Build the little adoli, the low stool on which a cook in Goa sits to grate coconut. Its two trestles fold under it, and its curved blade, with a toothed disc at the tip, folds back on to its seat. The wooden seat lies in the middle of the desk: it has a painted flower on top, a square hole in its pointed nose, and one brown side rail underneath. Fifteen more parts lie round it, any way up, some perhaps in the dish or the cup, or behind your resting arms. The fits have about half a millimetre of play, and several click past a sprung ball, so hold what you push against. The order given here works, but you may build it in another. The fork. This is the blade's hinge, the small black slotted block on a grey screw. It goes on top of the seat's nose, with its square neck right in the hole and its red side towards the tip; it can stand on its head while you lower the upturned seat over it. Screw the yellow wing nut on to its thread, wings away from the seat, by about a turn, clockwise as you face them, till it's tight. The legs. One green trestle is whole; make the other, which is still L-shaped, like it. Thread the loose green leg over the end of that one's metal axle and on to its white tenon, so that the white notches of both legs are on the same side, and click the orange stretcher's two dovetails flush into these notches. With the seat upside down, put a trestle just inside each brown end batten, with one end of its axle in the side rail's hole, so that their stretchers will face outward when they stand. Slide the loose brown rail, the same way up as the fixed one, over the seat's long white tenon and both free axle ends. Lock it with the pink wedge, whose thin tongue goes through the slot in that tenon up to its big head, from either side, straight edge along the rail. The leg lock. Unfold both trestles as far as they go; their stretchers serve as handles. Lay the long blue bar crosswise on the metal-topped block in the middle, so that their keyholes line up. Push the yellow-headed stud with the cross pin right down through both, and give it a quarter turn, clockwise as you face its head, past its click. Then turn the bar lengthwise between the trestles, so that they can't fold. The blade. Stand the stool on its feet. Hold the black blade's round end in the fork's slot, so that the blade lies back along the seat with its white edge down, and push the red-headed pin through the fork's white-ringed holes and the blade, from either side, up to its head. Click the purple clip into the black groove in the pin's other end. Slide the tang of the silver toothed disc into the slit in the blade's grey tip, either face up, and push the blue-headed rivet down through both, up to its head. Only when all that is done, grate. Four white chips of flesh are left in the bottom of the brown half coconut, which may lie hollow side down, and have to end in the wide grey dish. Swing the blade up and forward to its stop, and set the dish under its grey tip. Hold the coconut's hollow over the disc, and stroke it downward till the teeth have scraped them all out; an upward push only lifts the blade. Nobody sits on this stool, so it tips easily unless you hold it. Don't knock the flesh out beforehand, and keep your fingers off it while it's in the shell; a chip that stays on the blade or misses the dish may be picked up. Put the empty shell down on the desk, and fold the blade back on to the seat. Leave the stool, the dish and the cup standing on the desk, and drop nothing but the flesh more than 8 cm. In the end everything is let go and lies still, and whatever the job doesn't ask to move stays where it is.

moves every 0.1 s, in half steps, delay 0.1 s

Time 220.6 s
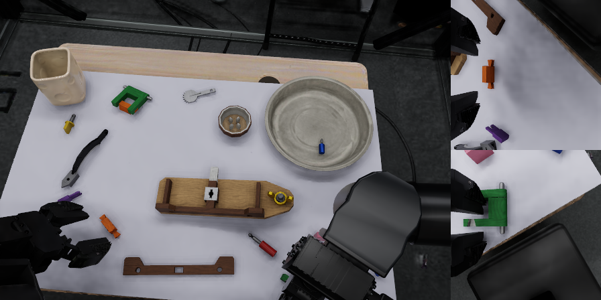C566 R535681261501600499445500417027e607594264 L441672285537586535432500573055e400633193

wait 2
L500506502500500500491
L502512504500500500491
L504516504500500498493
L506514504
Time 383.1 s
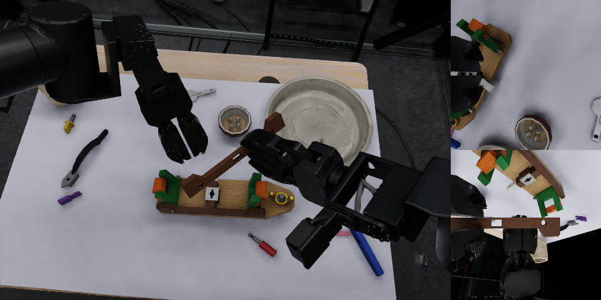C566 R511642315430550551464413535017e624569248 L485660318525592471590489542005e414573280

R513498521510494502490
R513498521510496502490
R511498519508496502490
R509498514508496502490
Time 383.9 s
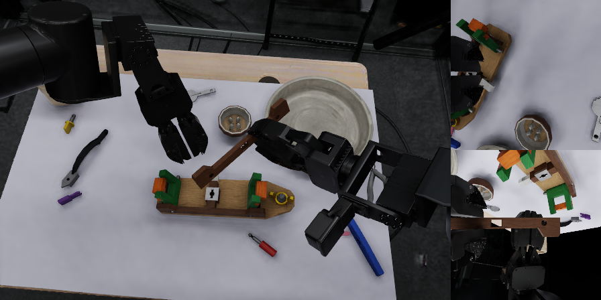C566 R514641320424541551465409522017e625570247 L485660318525592471590489542005e414573280

R505496510506498502490
R505496510
R506496508504498500490
R503496510504498500490
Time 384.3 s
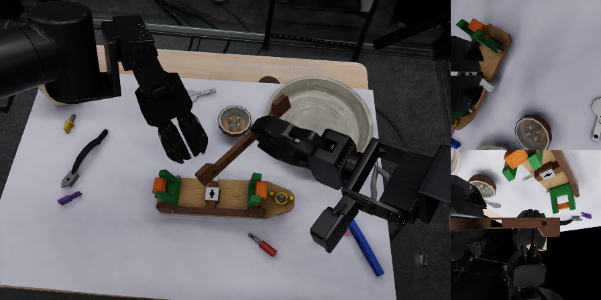C566 R515641322423539551466408519017e625571246 L485660318525592471590489542005e414573280

R505494512506498502490
R503494510506498502490e502510498
R504498508504498502490
R504496508504498502490
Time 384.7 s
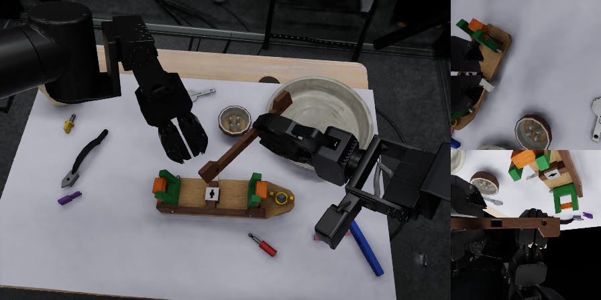C566 R516641323422536551466407515017e625571246 L485660318525592471590489542005e414573280

R503494510504498500490
R503494510504498500490
R503492510506496502490
R502494508
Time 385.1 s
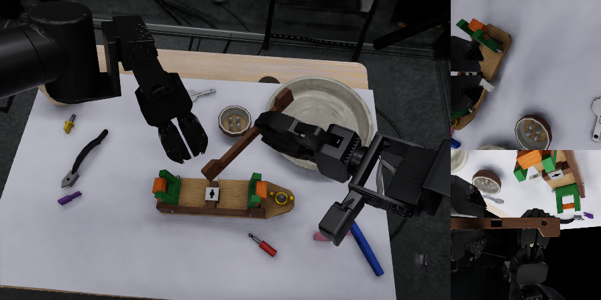C566 R517640324421535550467407512017e625572246 L485660318525592471590489542005e414573280

R502498504
hold
hold
R498496502
R498496502
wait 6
L504464500502504498500
L506428498504510496500
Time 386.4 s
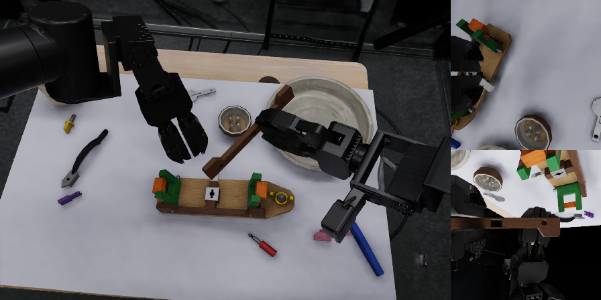C566 R517640325420534550467406511017e625572247 L485658317525592470590489541005e414571280

L512430501510520493500
L516454501514528491500
L516474499514532491500
L520476499516534491500
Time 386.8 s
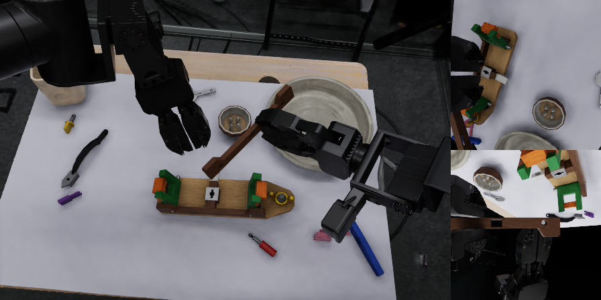C566 R517639325420534550467406510017e625572247 L488647317525593474595481523005e414568280

L520480497516534491525
L520482497516532491525
L520482499516532491519
L520482497514534491508
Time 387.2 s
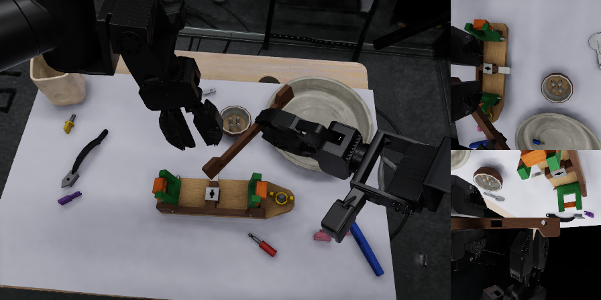C566 R517639325420534550467406510017e625572247 L491644316525594478597474500025e416568281

L520482497514534491500
L520484499516532491500
L520482499516532491500
L520480497516534491500
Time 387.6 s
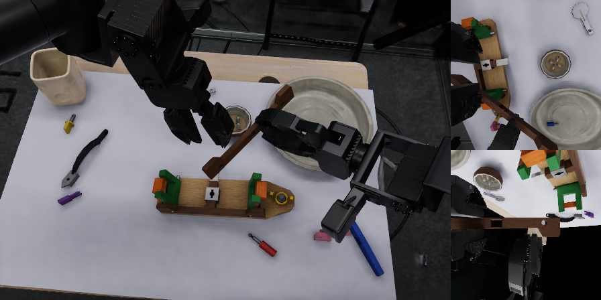C566 R517639325420534550467406510017e625572247 L495640316527595483590469471030e420571282

L522480497515534489500
L524482495515532487500
L530484492511532485500
L528480493513534487500
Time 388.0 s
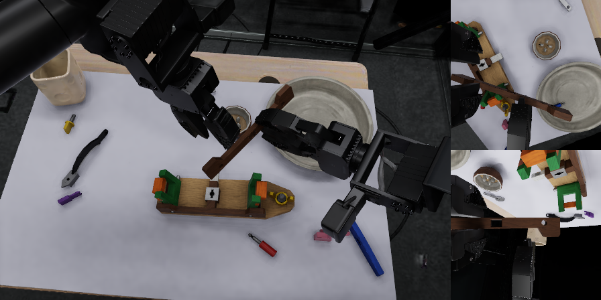C566 R517639325420534550467406510017e625572247 L498637315528595487580469449030e423581284

L526480497515532489500
L522482497517532489500
L514490499508518492500
L508496500502504496500
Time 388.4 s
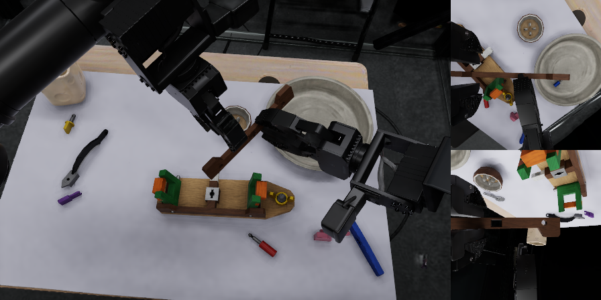C566 R517639325420534550467406510017e625572247 L503633314533594489563470429030e429586286

hold
hold
hold
hold
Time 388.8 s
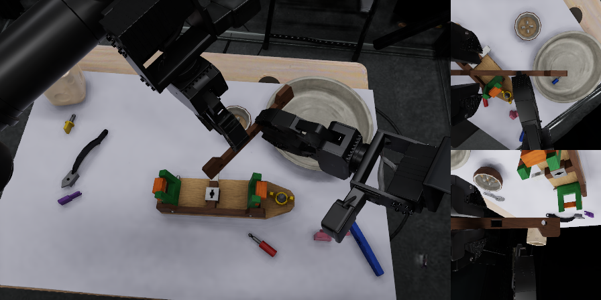C566 R517639325420534550467406510017e625572247 L503633314533594490564470429030e429587286

L502508498
L504514498
L504518496
L504516496
L504514496
